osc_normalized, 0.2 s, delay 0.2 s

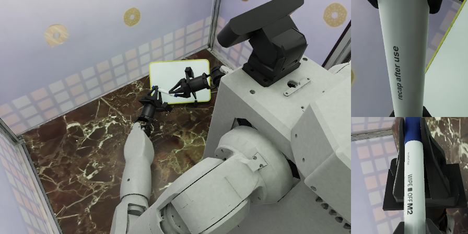R 507 -74 201, 47 78 -40, -28 -30 -91, 15. L 587 -50 169, 56 -78 27, -21 -45 -86, 15. Camera -86 367 1030, 47 -37 -80, -59 -81 2

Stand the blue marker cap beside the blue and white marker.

[-0.001, 0.001, 0.009, 0.017, 0.003, 0.005, 1.00, 0.057, 0.009, -0.019, -0.002, -0.001, 0.002, 1.00]
